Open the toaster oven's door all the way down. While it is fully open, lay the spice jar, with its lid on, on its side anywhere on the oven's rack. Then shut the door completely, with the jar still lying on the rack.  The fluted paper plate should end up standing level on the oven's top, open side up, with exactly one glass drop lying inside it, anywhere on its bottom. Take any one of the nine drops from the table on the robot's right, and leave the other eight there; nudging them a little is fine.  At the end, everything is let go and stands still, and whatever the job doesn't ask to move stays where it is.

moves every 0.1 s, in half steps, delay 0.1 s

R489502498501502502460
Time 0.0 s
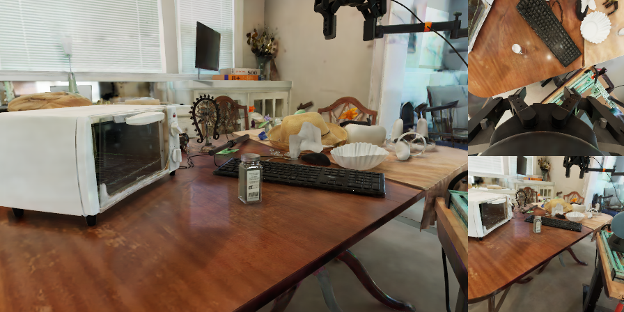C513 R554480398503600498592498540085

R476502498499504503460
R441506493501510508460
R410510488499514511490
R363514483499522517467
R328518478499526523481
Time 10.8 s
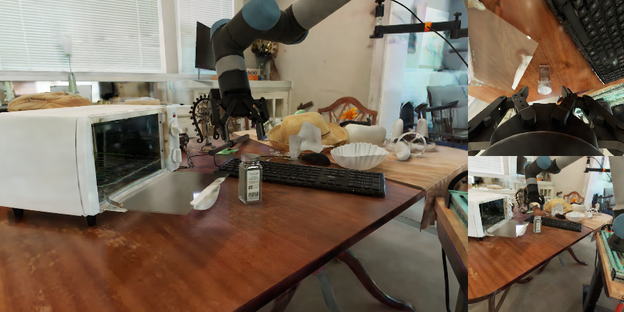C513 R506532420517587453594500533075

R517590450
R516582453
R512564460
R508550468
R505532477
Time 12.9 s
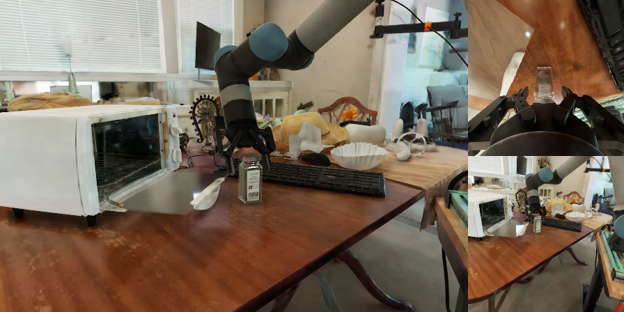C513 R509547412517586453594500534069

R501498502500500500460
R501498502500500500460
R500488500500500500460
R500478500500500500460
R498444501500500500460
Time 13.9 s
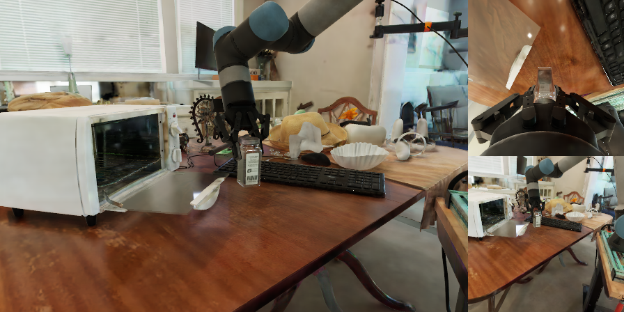C513 R507536411515589456593503537040

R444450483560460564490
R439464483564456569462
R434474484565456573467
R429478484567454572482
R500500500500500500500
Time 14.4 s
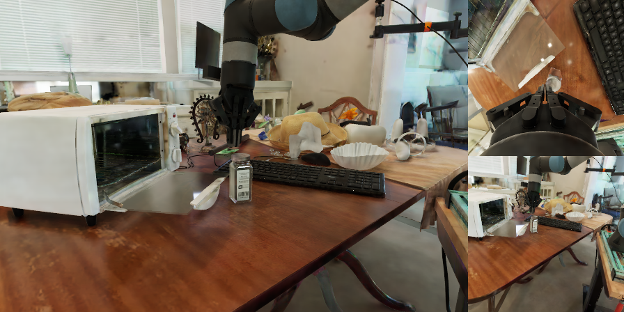C513 R498529409490598485580517558002

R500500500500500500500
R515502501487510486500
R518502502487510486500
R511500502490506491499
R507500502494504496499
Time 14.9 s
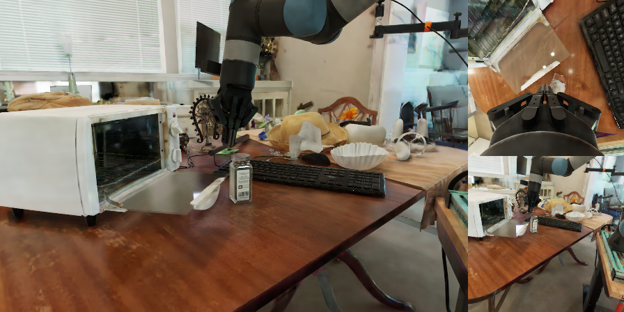C513 R497529409485598490576518562001

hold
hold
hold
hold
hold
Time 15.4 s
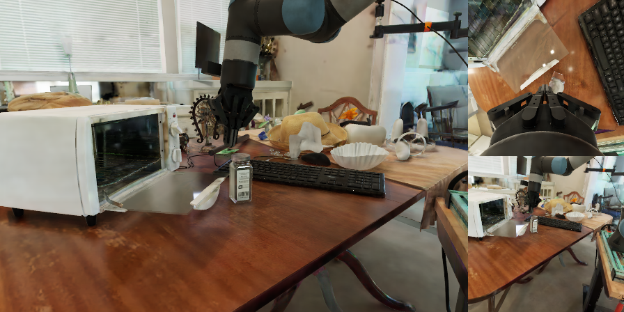C513 R497529409486598488578518561001

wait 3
R501500504497502497540
R503500508493506492540
R506500517483514480540
R508500529473520471540
R512500540461530458540
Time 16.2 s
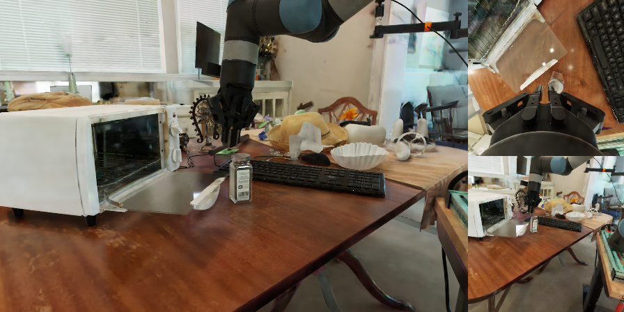C513 R498529410489598485580518558020

R515500552450538447535
R519502551447540444522
R520504546447542442521
R521520531456534450512
R520534516463528458500
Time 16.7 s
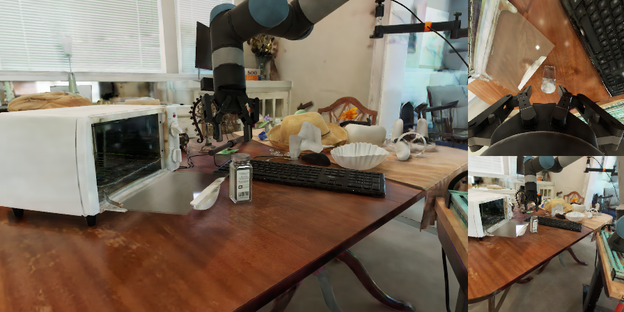C513 R500530417509592462592507539061

R522560490473520471500
R523578469483512482500
R521586457490506491500
R520586453496504495500
R517572456
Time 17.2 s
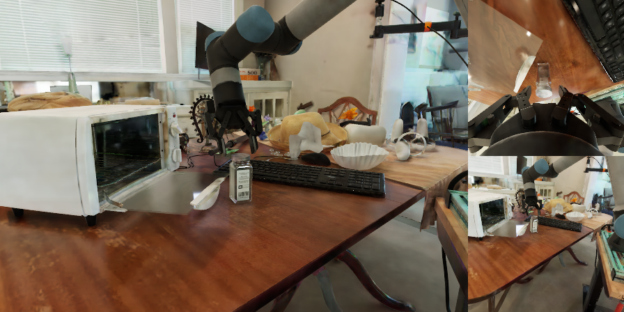C513 R503538416517584449596498529062

R513558464
R509538472
R506524481
R502514487
R501508491
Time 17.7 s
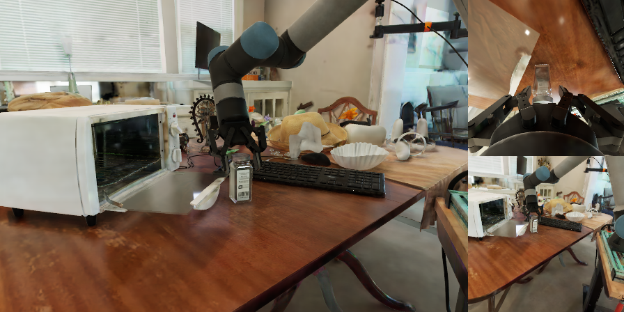C513 R505546412517584449596497528062

R500504494
R500502494
R501502496
hold
hold
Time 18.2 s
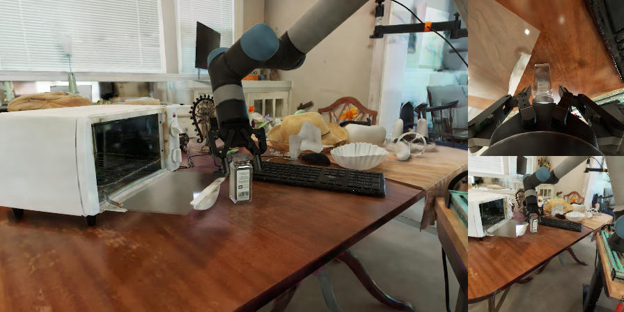C513 R505547411518584449596497528062

hold
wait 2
R496498501500500500460
R494498500500500500460
R494498500500500500460
R494498500
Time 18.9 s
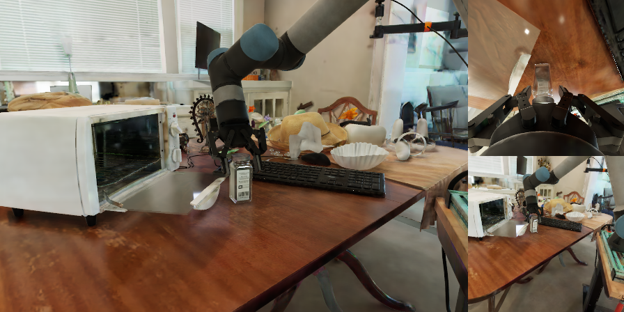C513 R505547411518584449596497528056

R496498499500500500460
R496498499500500500460
R498486501500500500460
R498474501500500500460
R502438499
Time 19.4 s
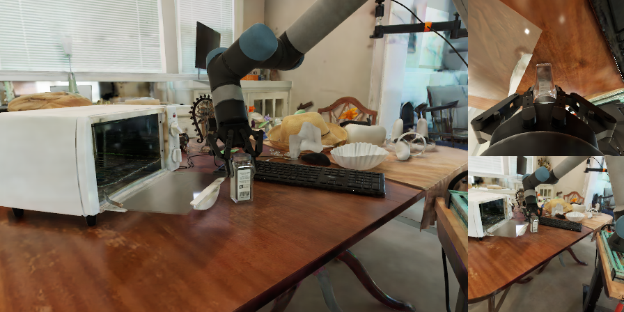C513 R504547410518584449596497529041

R504404499
R497384497508494510490
R487376494517488518490
R474398492533476535490
R465422489546466550490
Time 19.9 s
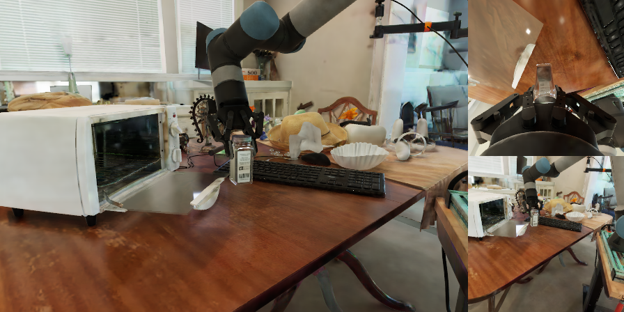C513 R504534410517585451595499530041

R454446488557458561490
R449464488564454569490
R442476490567450572490
R438482491569450574490
R434488493572448575490
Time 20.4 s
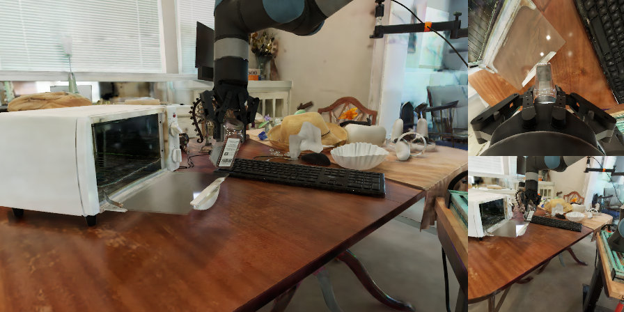C513 R497527408496597478584515551041

R430492494572448575490
R427498495572448577490
R423502497572450577490
R421506497570450576490
R419512498569450574490
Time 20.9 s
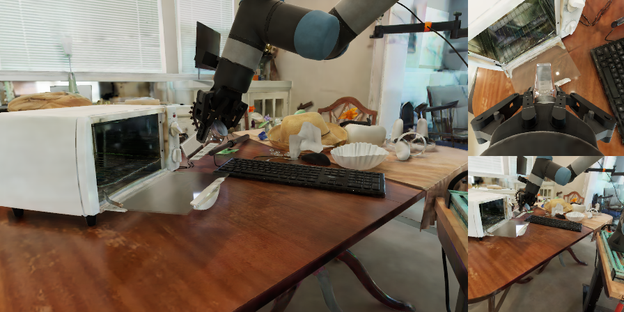C513 R485528408459591507559520578041

R423516498565454567490
R427518497559458562490
R438518498551464552490
R447516499543470545490
R461512498532478533490
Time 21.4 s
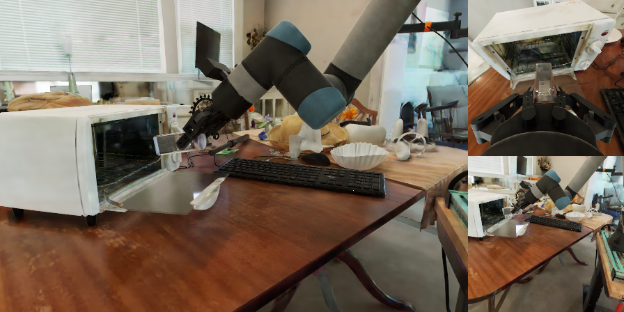C513 R473530408428567520534509594041

R472510499524484526490
R485506501516490516490
R492502503510494509490
R497500503506496504490
R499498504
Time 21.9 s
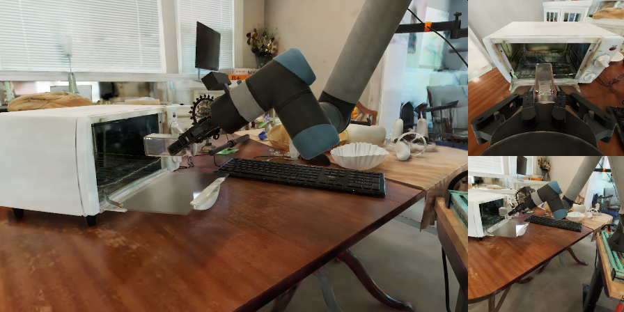C513 R469532407419555520525501597041

R500498506
R500498506
R499498504
hold
hold
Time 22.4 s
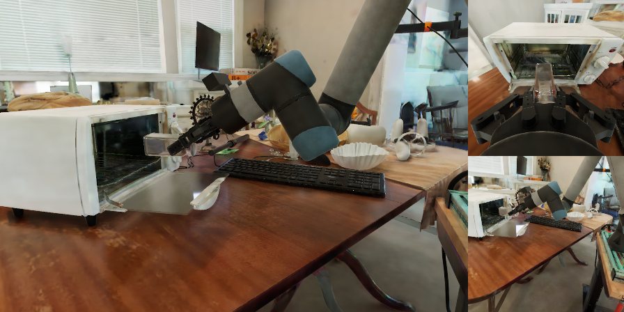C513 R469532408418554520524500597041

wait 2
R491502503
R480502505
R449508513
R422514518
R386520526
R358526531
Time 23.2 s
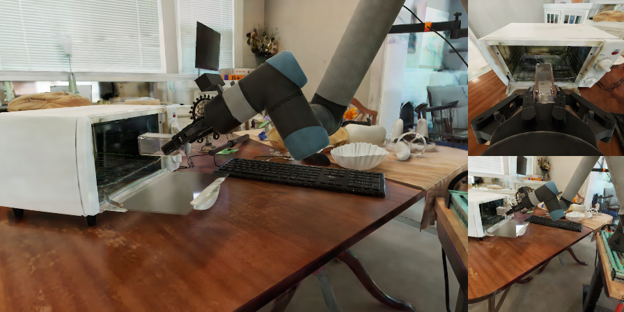C513 R464532410418554521524500597041

R353530533
R352532531
R370532527
R385534522
R406532517
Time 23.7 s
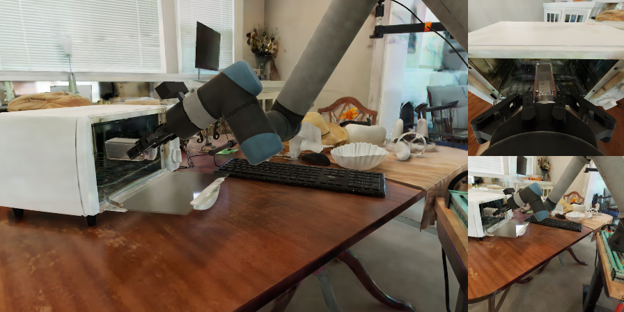C513 R443536415418554521524500597041

R422532512
R441528507
R457524504
R473518501
R484512497
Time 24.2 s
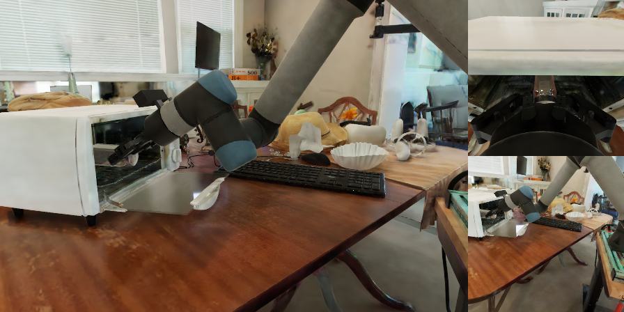C513 R432540418418554521524500597041

R492508494
R496506493
R498504494
R499504496
hold
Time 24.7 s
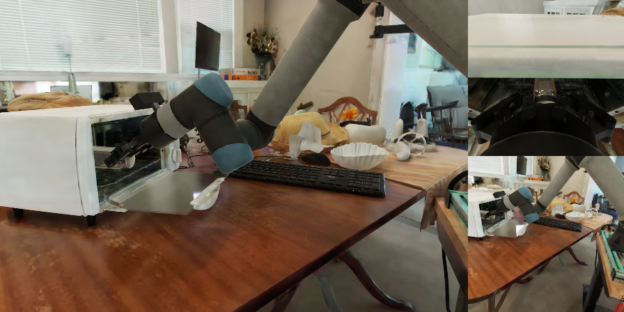C513 R431541418418554520524500597041

hold
hold
hold
hold
R503498501500502500529
R503498501500502500529
